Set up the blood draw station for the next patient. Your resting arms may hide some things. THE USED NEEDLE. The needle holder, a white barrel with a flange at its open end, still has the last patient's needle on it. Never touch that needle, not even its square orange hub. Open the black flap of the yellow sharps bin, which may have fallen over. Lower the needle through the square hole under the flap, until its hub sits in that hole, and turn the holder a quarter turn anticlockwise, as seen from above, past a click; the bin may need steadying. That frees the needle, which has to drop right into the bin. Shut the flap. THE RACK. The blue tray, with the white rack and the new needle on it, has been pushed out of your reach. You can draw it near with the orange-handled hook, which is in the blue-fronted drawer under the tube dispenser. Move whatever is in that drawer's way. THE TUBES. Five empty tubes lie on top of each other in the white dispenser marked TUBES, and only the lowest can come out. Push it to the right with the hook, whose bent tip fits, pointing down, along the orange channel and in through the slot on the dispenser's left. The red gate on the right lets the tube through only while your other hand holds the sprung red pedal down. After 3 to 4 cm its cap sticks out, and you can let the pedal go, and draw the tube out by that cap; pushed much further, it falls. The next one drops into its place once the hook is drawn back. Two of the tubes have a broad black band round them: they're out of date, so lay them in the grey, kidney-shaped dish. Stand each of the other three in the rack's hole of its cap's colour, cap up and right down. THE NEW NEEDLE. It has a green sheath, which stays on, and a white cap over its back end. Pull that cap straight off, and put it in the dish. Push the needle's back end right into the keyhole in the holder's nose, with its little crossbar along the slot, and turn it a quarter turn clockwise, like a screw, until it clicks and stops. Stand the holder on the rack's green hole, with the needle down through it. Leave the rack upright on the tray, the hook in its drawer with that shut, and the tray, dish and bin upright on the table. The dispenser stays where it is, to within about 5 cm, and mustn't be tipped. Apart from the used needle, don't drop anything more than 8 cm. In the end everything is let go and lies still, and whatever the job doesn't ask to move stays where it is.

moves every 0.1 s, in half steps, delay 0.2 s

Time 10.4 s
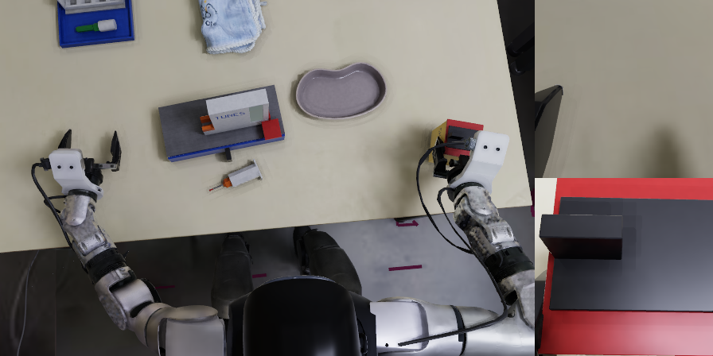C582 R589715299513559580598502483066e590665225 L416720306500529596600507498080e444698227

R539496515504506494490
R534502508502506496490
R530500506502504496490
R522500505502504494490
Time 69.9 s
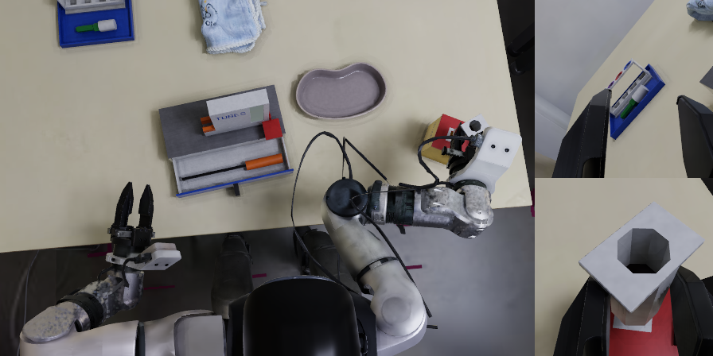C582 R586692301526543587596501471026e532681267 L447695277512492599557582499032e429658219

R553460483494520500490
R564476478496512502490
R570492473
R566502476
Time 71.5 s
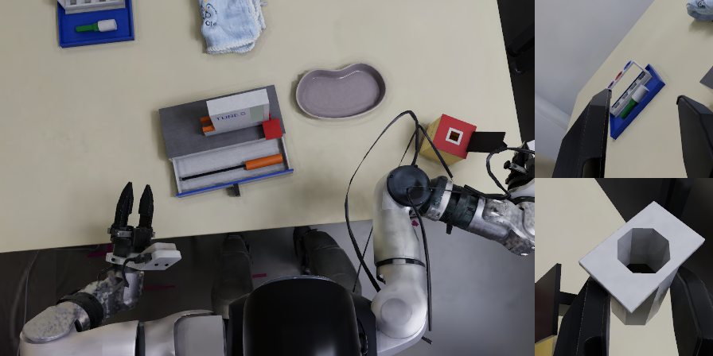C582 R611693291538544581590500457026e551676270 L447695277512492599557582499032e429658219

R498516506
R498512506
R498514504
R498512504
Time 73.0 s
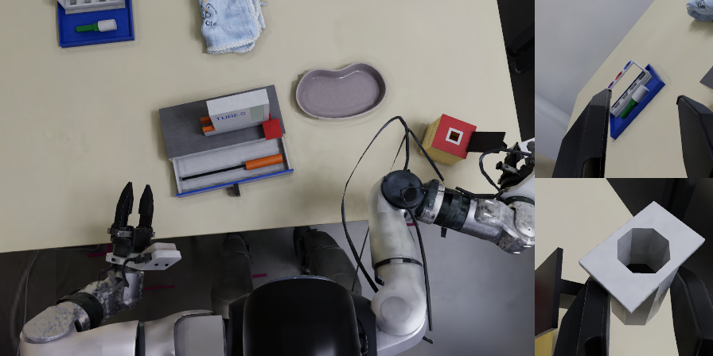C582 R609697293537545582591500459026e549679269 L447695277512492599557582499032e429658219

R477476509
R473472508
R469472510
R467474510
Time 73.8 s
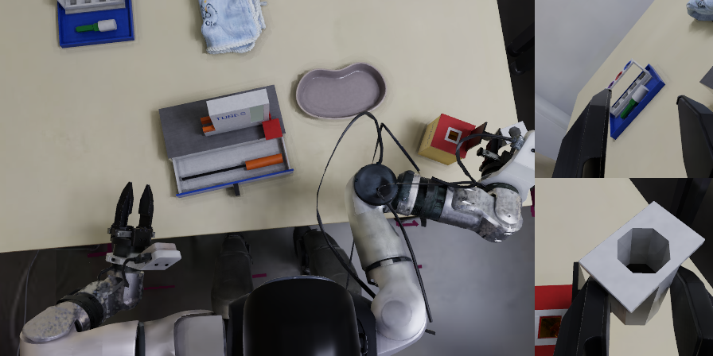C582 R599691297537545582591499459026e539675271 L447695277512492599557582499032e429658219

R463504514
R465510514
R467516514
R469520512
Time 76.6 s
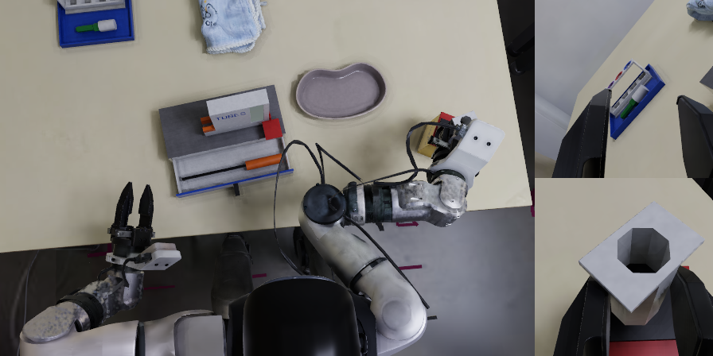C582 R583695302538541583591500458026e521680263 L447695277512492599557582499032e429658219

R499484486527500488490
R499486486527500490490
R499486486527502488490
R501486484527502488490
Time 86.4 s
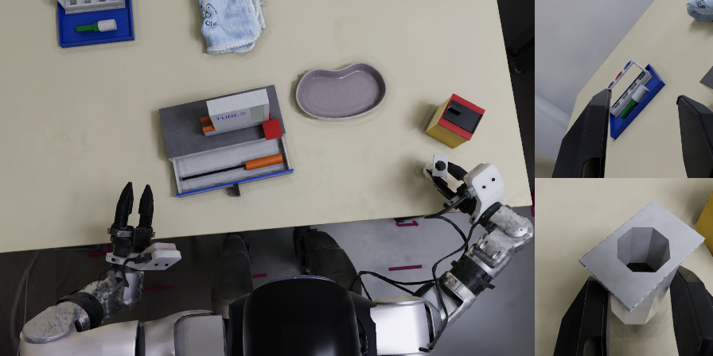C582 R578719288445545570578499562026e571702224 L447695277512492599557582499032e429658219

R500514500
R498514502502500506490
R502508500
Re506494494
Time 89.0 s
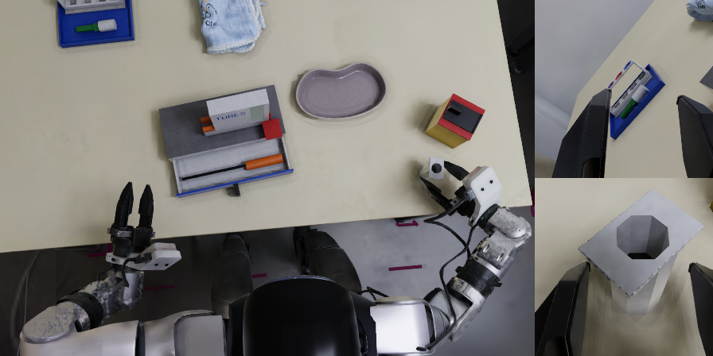C582 R579723285443545568577502563047e575699221 L447695277512492599557582499032e429658219

R516432473504498498500e531462462
R503422480502496496500e535454460
R464434496501484492500
R433454508499478488500
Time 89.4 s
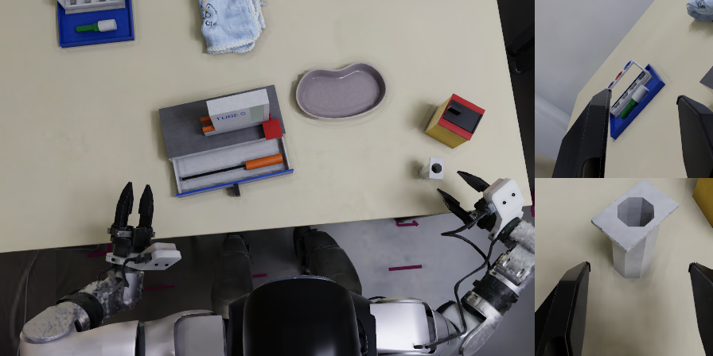C582 R584713279444548568577500564047e579695216 L447695277512492599557582499032e429658219

R417478511495474482500
R415490510493474480500
R431498508493480482500e514480507
R433500508493480480500e517478515
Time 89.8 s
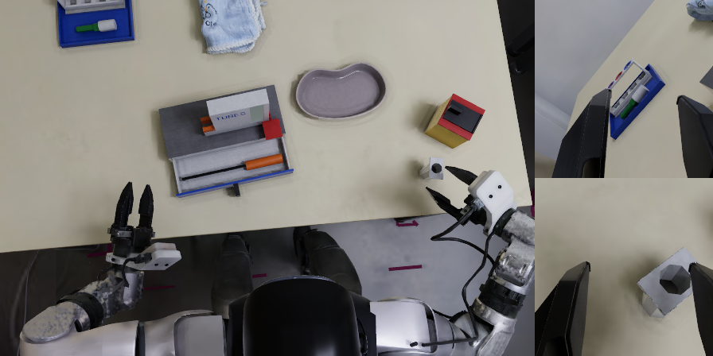C582 R571707281439554558566495575047e582690214 L447695277512492599557582499032e429658219

R425500509493478482500
R433500510495480486500
R433502508493480484500
R429502509491478481500
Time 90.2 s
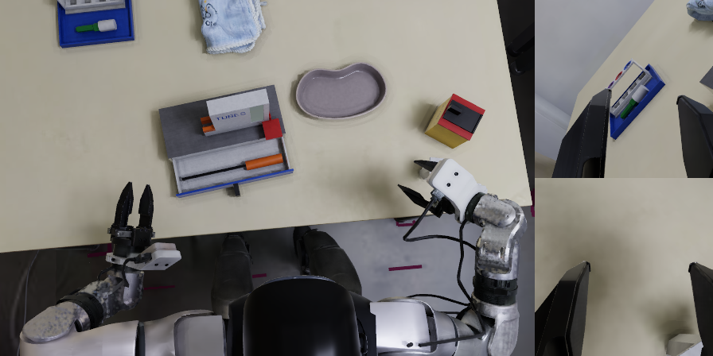C582 R559707282439564547554490583047e585686219 L447695277512492599557582499032e429658219

R437502506493482484500
R438508504491482483500
R431506506489480481500
R439504506491482481500
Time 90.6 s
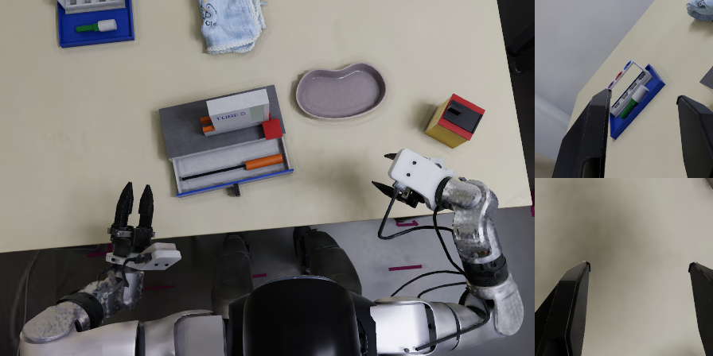C582 R549706284440571538543488590047e586684227 L447695277512492599557582499032e429658219

R440512502489482481500
R434512504489480479500
R441508506491482481500
R442512504489484479500
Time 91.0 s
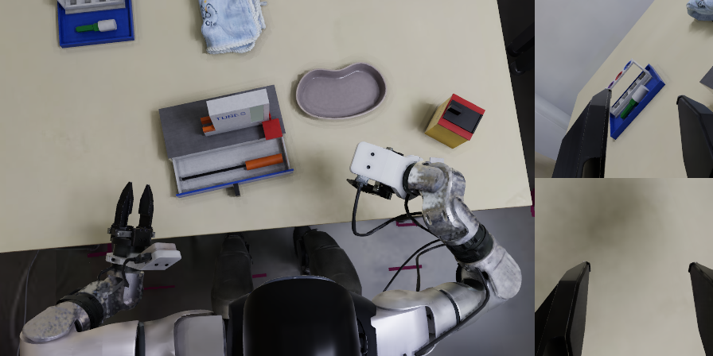C582 R536706286444578527529488595047e584681241 L447695277512492599557582499032e429658219

R437510510491482477500
R443506512493484480500
R445510512491484477500
R439506516493482478500
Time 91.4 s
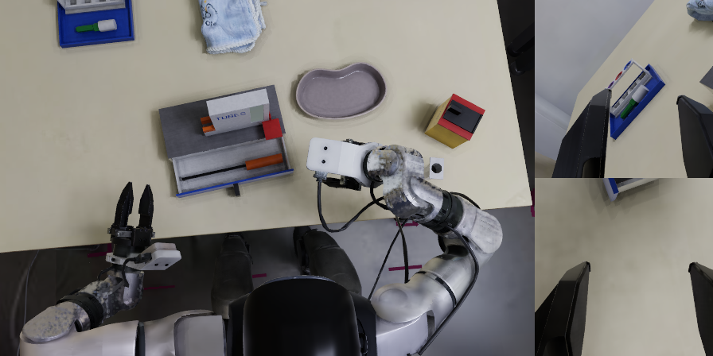C582 R522706286451586514511490599047e574677257 L447695277512492599557582499032e429658219

R445500518497484480500
R445502518495486480500
R434498522495482480500
R438496522499482482500
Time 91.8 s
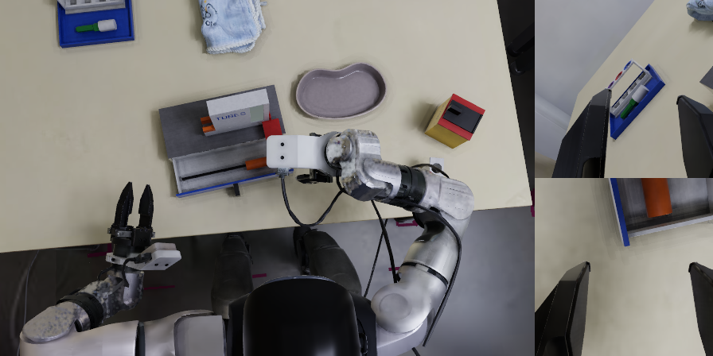C582 R512707287461592503498496600047e562672267 L447695277512492599557582499032e429658219

R446502523499484482500
R447506521501484484500
R447504521501486486500
R468512522505492490500
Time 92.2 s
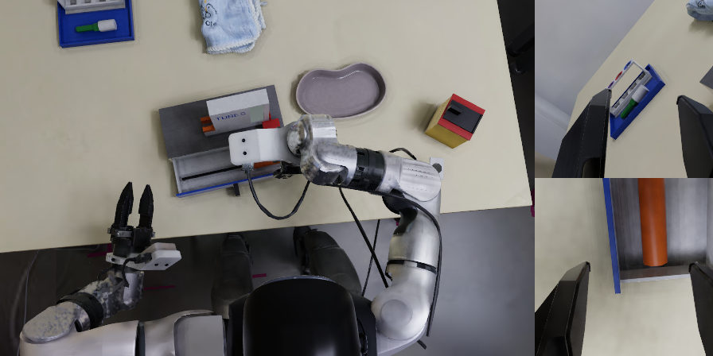C582 R502709288470595495486501599047e551668272 L447695277512492599557582499032e429658219

R481516519506496494500
R487514515506496498500
R487512513506498500500
R487508513508498501500
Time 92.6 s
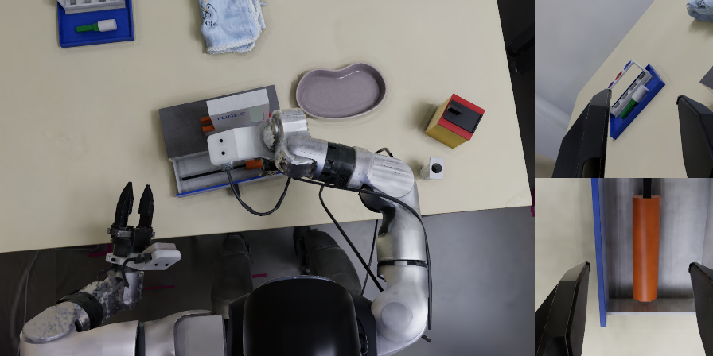C582 R497713289476597491481504598047e542668272 L447695277512492599557582499032e429658219

R487506513508498501500
R487504511508496501500
R487504511506498500500
R487502511506498498500
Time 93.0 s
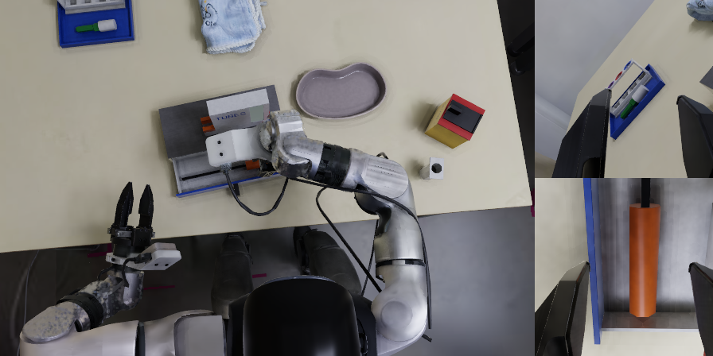C582 R496717290477597491480504598047e541670272 L447695277512492599557582499032e429658219

R489498511506498500500
R493492512508498501500
R493488512508498501500
R493488512508498501500
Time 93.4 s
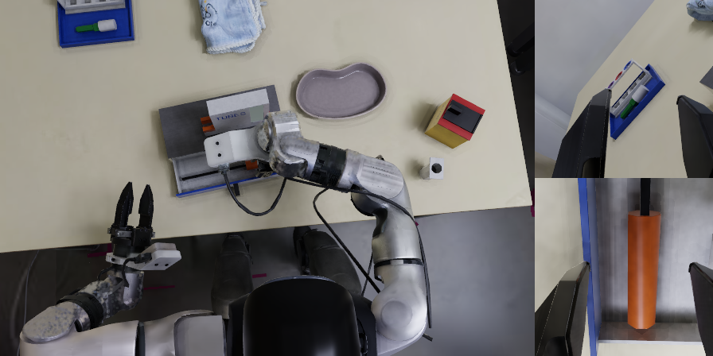C582 R495718290477597491480505598047e540671272 L447695277512492599557582499032e429658219

R493488510508498501500
R491488511508500501500
R491488509506500500500
R491488509506500500500
R491488511506498500500
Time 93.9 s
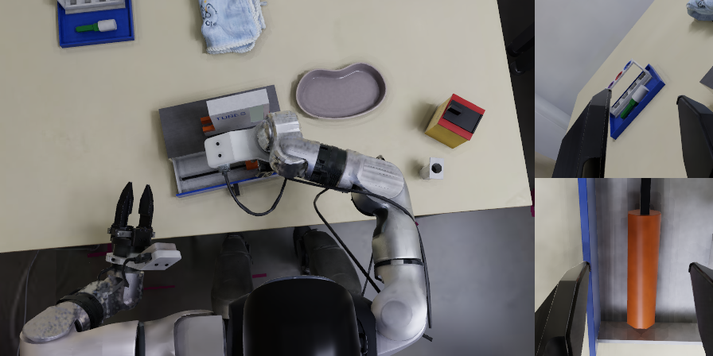C582 R496718290478597491480504598047e540671272 L447695277512492599557582499032e429658219

R491488509508498503500
R491486509508498503500
R491486509508498503500
R491486511506500500500
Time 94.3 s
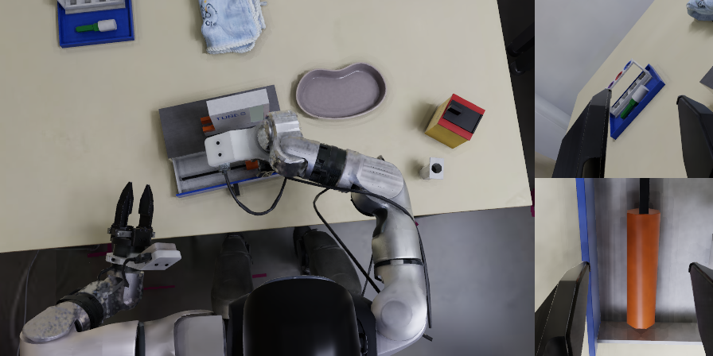C582 R496719290478597491480505598047e540671272 L447695277512492599557582499032e429658219

R491486511506500500500
R491486511508500501500
R491486509508498503500
R489486509508498503500
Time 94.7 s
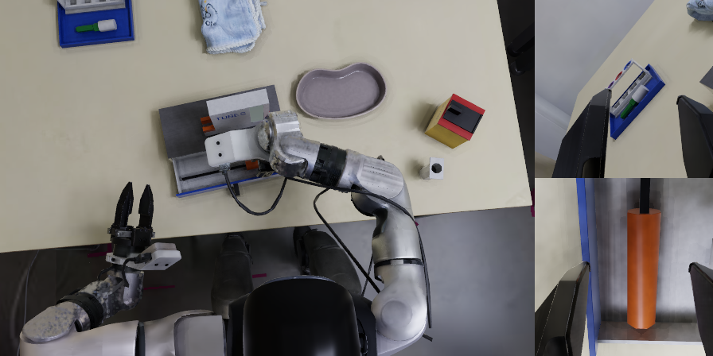C582 R496719290478597491480505598047e540671272 L447695277512492599557582499032e429658219

R491486511508498503500
R491486511508498503500
R491486509508498503500
R489486509508498501500
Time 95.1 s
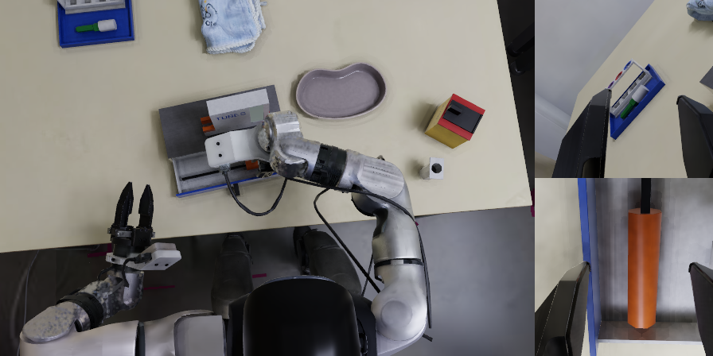C582 R496719290478597491480504598047e540671272 L447695277512492599557582499032e429658219

R489486509506500500500
R491488511506500500500
R493486512506500502500
R491486511508498503500
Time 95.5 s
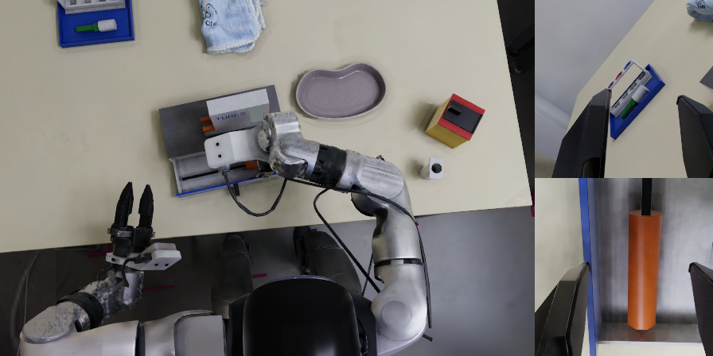C582 R496719290478597491480504598047e540671272 L447695277512492599557582499032e429658219

R489486509508498503500
R489486509508498503500
R489486509506498502500
R491486509506498500500
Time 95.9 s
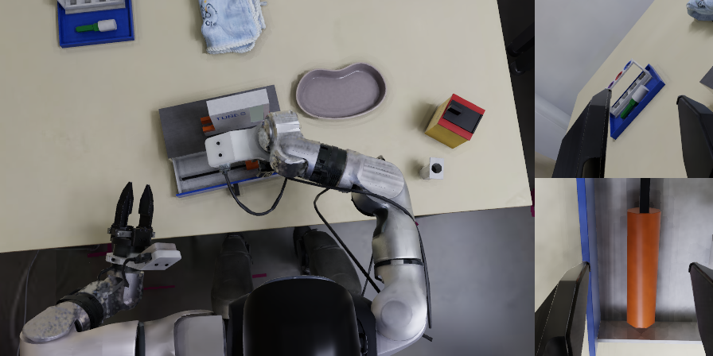C582 R496719290478597491480504598047e540671272 L447695277512492599557582499032e429658219

R491486509506500500500
R489486509508498501500
R489486511508498503500
R491486511508498503500
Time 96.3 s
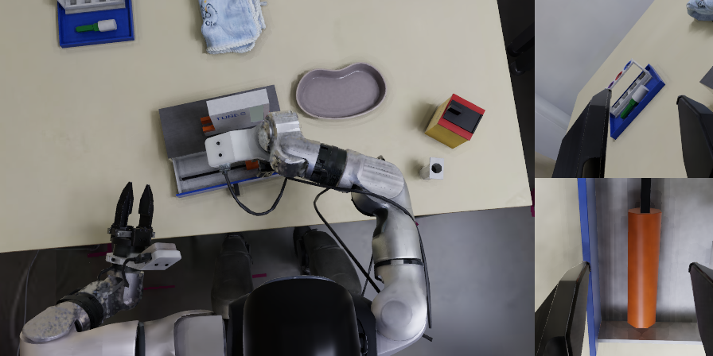C582 R496719290478597491480505598047e540671272 L447695277512492599557582499032e429658219

R491486511508498503500
R489494509508498501486
R488502507508498503486
R486512507506498500493
R486518507506498500500
R486518507508498501500
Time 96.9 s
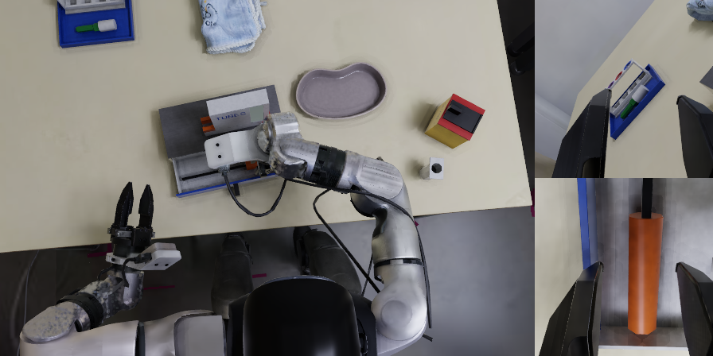C582 R495721289477597491480505598034e540672271 L447695277512492599557582499032e429658219

R489514507508498501500
R488510505506498500500
R490502505
R490504503
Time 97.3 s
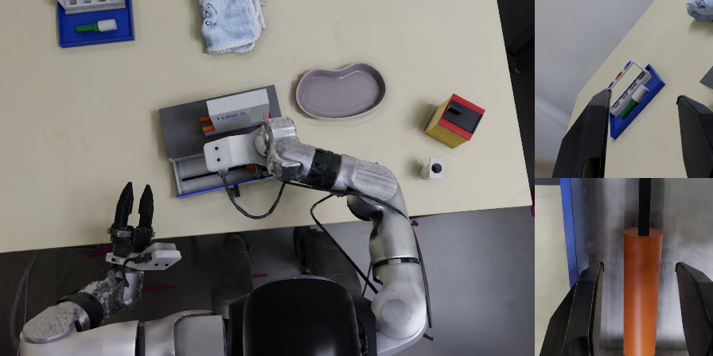C582 R494724290477597492480503598034e539675271 L447695277512492599557582499032e429658219

R490506501
R490510501
R488510497
R490504497
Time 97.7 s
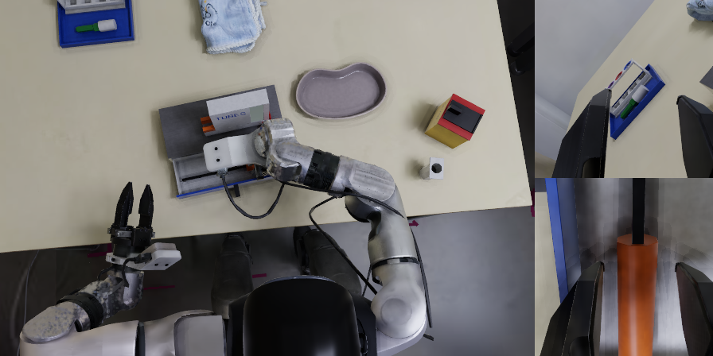C582 R494727290477597494481502598034e538676270 L447695277512492599557582499032e429658219

R490502497
R492502497
R492502497
R492502495
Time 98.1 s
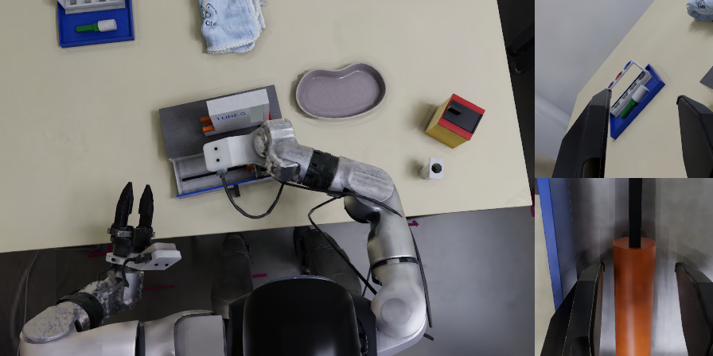C582 R494727290477597494481502598033e538676270 L447695277512492599557582499032e429658219

R492502495
R492502495
R492502495
R492500495502496500467
R492498495502496500467
R493496491498496500482
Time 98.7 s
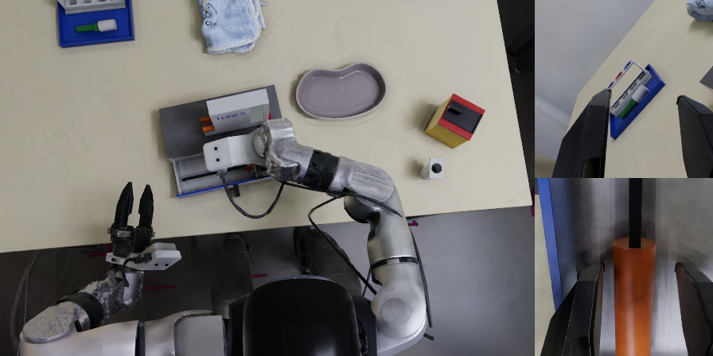C582 R494727291477597494480501598026e538676270 L447695277512492599557582499032e429658219

R492496493500498500483
R494494496500498500483
R494492498500498500483
R494484500
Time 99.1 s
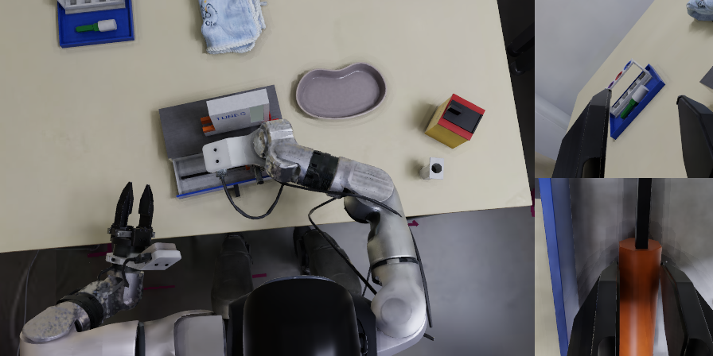C582 R493727290477597494479501598018e538676270 L447695277512492599557582499032e429658219

R494476500
R492458503
R490440505
R489430507506500504490
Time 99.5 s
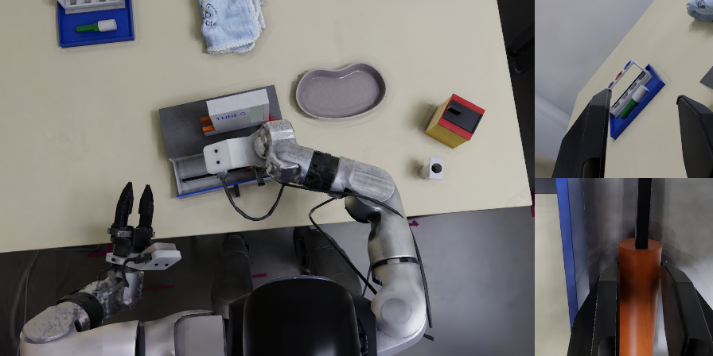C582 R494725289478597492479503598018e539675270 L447695277512492599557582499032e429658219

R492428505508504507490
R494434506511512515490
R496438504515518521490
R498442506518524527490
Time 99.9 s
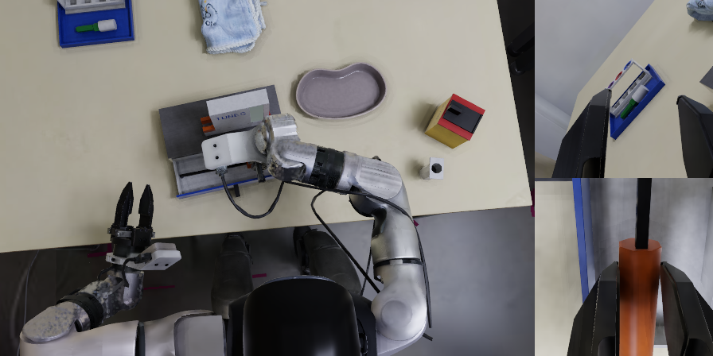C582 R495717289476597494482502598018e540671271 L447695277512492599557582499032e429658219

R498444506520528529490
R499442508520530531490
R499440510522532534490
R503438512524532534490
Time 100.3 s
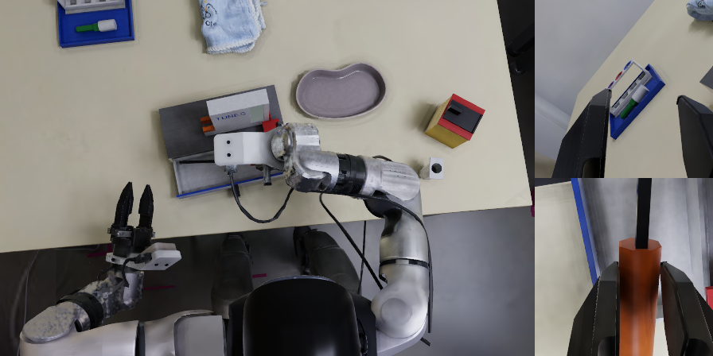C582 R497710289462592506500493600018e548674271 L447695277512492599557582499032e429658219

R505438516526534534490
R504440504520532531490
R497442486514526533490
R499440490514526535490
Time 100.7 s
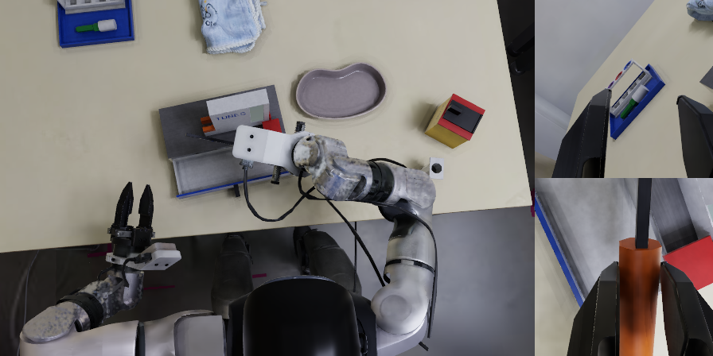C582 R500703292451582529524481595018e554676269 L447695277512492599557582499032e429658219

R502442498516528535490
R504440500518528533490
R504438502520528535490e545486487
R502442502518528535490e549478485
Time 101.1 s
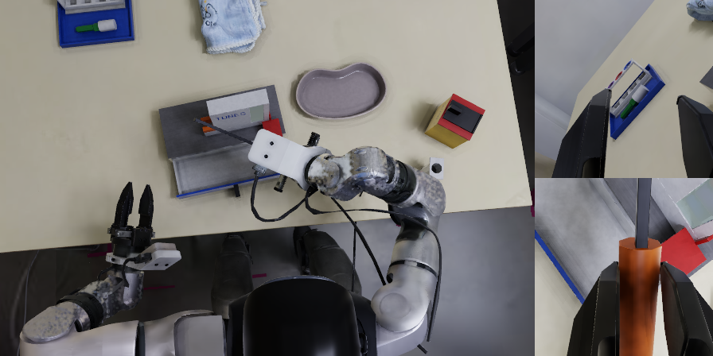C582 R501696291445572542541479589018e559678267 L447695277512492599557582499032e429658219

R500448500518528533490
R498448498516528535490
R502448500516530535490
R498454504510526537490
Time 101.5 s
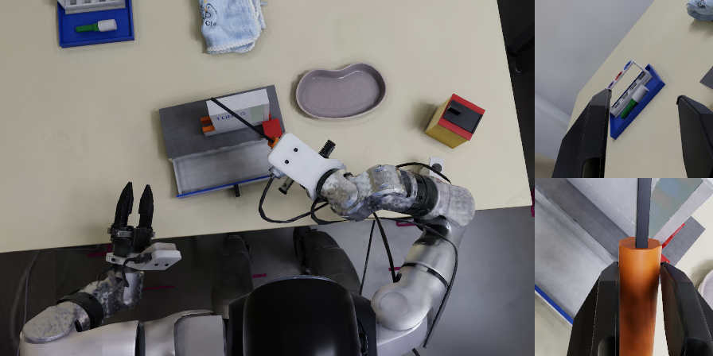C582 R505688292444554563563479575018e568675263 L447695277512492599557582499032e429658219

R491458507503524538490
R489462517499524540490
R486460523497522542490
R488460529495522544490
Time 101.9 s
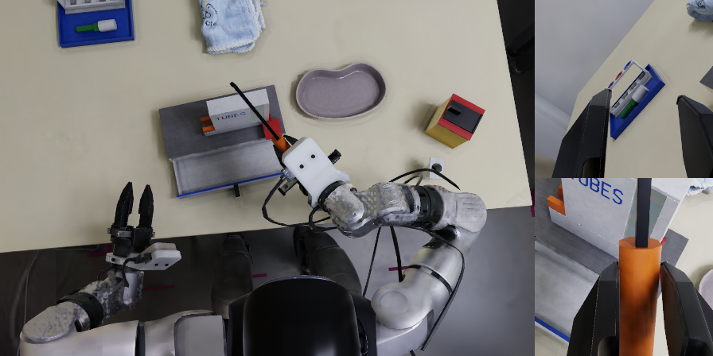C582 R504683292445543571577493564018e570677261 L447695277512492599557582499032e429658219

R488460533495522544490
R488462533493522544490
R490462533493522544490
R492464534493524544490
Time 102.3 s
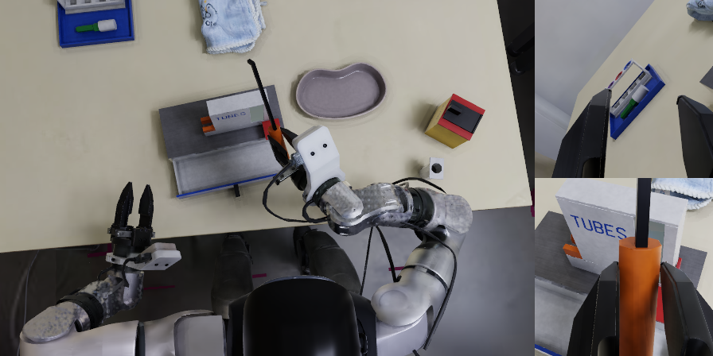C582 R502680295444535575583517554018e567682261 L447695277512492599557582499032e429658219

R492464532493524542490
R492464532493524542490 L520494507508494507500
R492466532493522542490 L537488514515490513500
R492466532493522542490 L559476524525486520500
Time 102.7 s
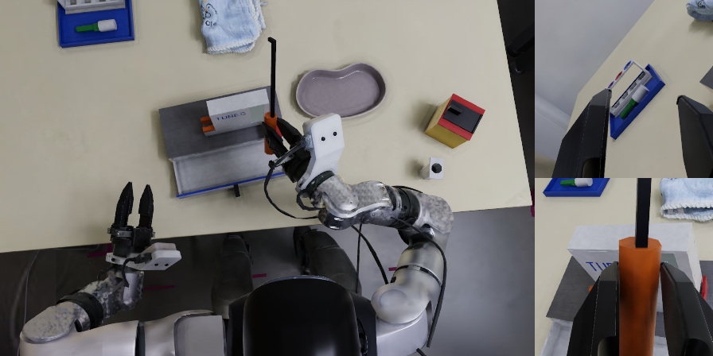C582 R500677299446529579582541541018e562688260 L447695277512492599557582500032e429660219

R492466532493524542490e448530497 L566472528528484526500
R492466530491524542490e444528494 L574468529530484528500e511606483
R494468528491524542490 L572466527530482530500e524618494
R498468530491524540490 L568458529534480532500
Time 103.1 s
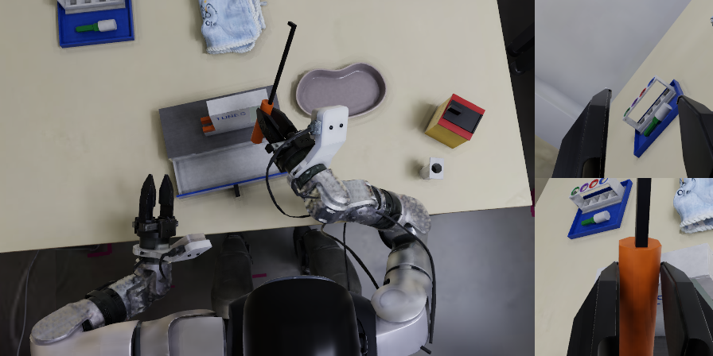C582 R497674303449523583573563527018e554693259 L459693281504479598547587516032e431672219

R494470528491522540490 L570456529536482534500
R497476520496516526490 L573468523530482534500
R499482510503508512490 L571472523530480532500
R500486504506504504490 L543482511519486523500
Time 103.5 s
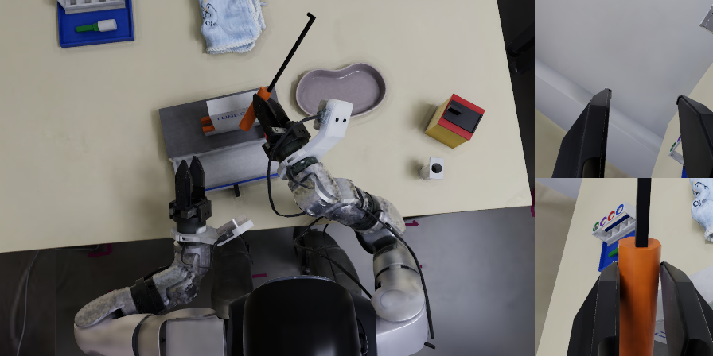C582 R496672307455520587562577515018e547696258 L471687287499462593532588536032e436690222

R496486500506500504490 L540484509517488519500
R496486500 L539480511519490517500
R494486498 L547474513523490516500
R494484498 L528484506515492513500
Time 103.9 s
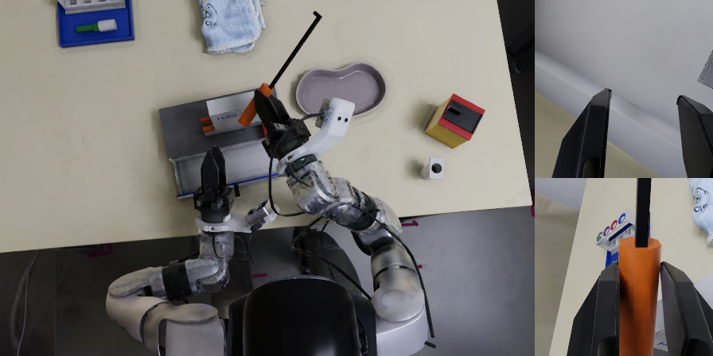C582 R497671308456519588560579513018e546696258 L480684290498452587516586548032e445698231

R494486498 L524486504513494509500
R496486500 L522484505512494507500
R496486500 L526480506514496507500
R494484498 L522482503512496507500
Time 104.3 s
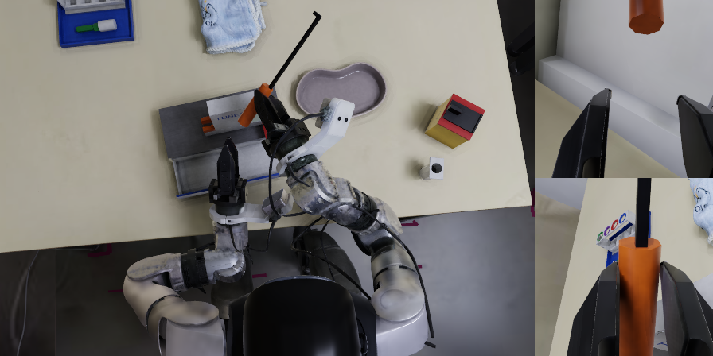C582 R497671308456519588560579513018e546696258 L486683292498444583507583556032e451701237

R494486498 L520484503512498505500e522510505
R494486498 L518482503512498505500e522510503
R494486498 L518478503514498503500
R496486500 L518478501512498503500
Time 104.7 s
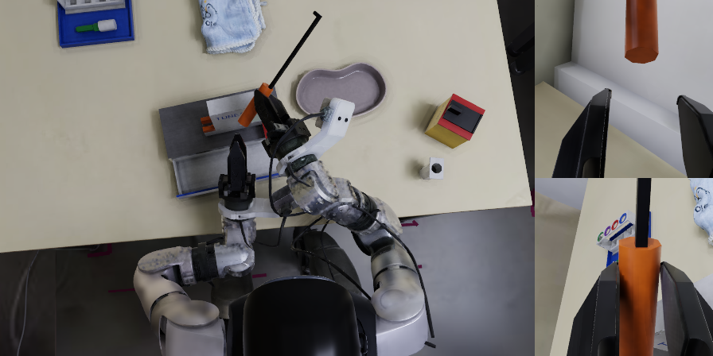C582 R497671308456518588560579513018e546696258 L489682294498441581501581559032e455702239

R496486498 L512480501510498501500
R496486500 L508484499508500501500
R496486500 L506486496506502498500
R496486500 L506486496506502498500
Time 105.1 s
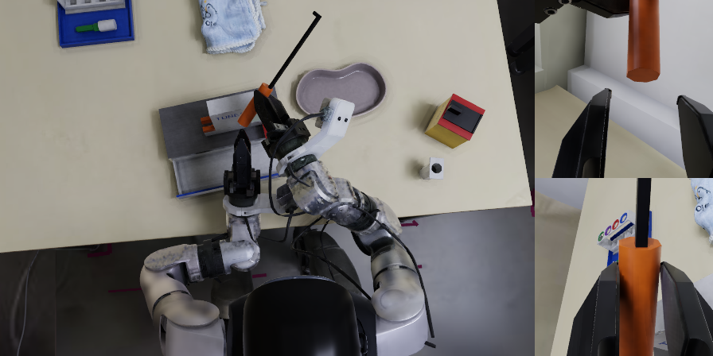C582 R497671308456518588559579513018e546696258 L490681294499439579498579561032e457702240

R496488500 L506486496506502496500
R496488500 L506484496506502496500
R496488500 L506484496506502496500
R496488500 L504486496506502496500
R496488500 L506484496506502496500
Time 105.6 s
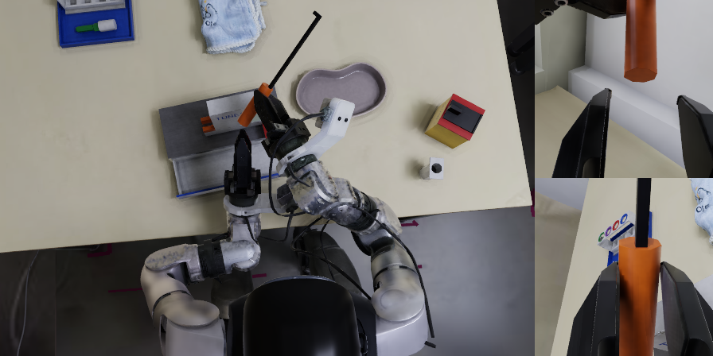C582 R497671308456518588559579513018e546696258 L491681294499439579498579561032e457702240

R498490500 L504484496506502496500
R498494500 L504486496506502498500
L504486496506502498500
L504486496506502496500
